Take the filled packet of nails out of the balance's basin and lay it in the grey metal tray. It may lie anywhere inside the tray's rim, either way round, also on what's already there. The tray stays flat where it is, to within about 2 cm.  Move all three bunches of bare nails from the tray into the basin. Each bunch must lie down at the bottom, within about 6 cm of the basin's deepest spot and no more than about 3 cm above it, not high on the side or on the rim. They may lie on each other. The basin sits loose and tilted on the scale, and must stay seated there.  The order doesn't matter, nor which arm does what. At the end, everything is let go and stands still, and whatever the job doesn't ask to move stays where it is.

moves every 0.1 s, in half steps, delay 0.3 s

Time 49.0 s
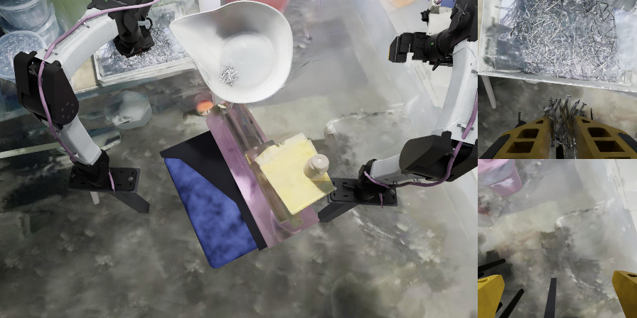C570 R613669383502589545600500494094 L425703411484592537591499541020

L562408403514548510490
L568408415516544509490
L574398424519542507490
L577396431521540505490
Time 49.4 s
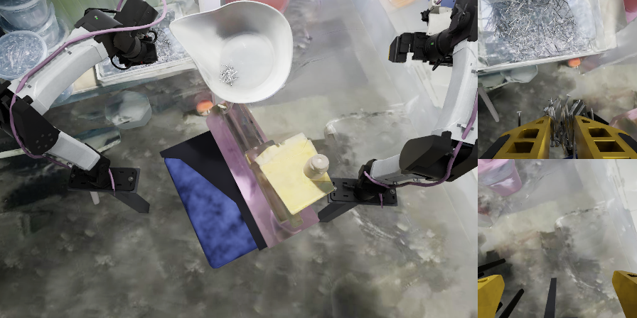C570 R613669383502589545600500494094 L436688395497588548599496513020

L579400435519538504490
L573426451516530506490
L567454464511524509490
L561472473508520512490
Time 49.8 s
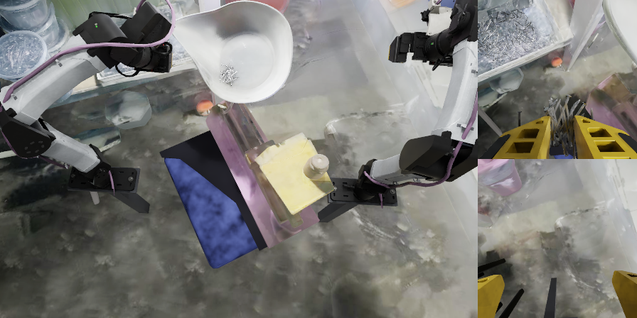C570 R613669383502589545600500494094 L453673382512583554599495486020

L544478483507514510490
L549478486507514507490
L557482488506516506490
L573484487503518505490
